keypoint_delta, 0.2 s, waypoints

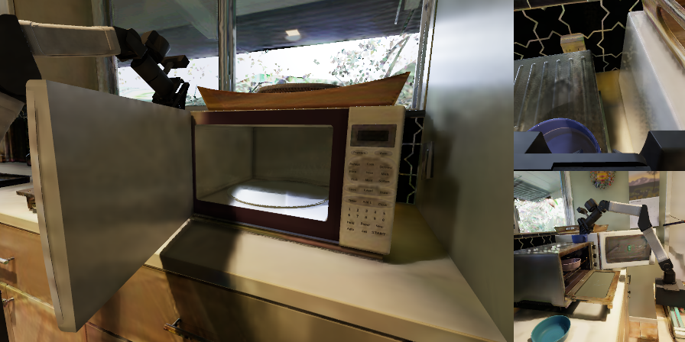R -250 -27 805, 38 58 72, 86 6 -51, 36. Camera 260, 0 17 99, 100 -1 0

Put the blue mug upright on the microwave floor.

R503494502504498500496497505
